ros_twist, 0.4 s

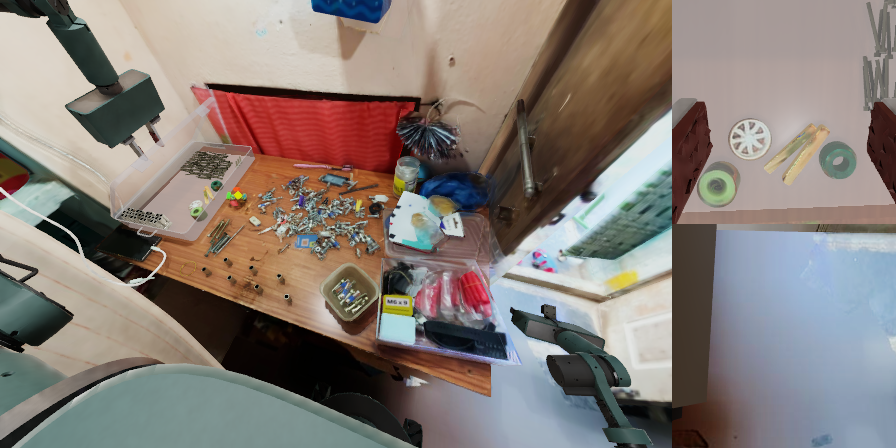R 598 -408 -308, 58 -2 -81, 0 -100 2, 86. L 550 631 174, 0 28 -96, 100 2 1, 46. Base. Head 20 55. Camera 257 19 467, 53 27 -80, 32 -94 -10

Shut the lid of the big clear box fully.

right_twist: {linear: {x: 0.000, y: 0.000, z: 0.000}, angular: {x: 0.00, y: 0.00, z: 0.00}}
right_gripper: {position: 0.086}
left_twist: {linear: {x: -0.059, y: -0.142, z: -0.213}, angular: {x: -0.05, y: -0.01, z: 0.06}}
left_gripper: {position: 0.045}
cmd_vel: {linear: {x: 0.000, y: 0.000}, angular: {z: 0.000}}
head: {pan: 0.00, tilt: 0.00}
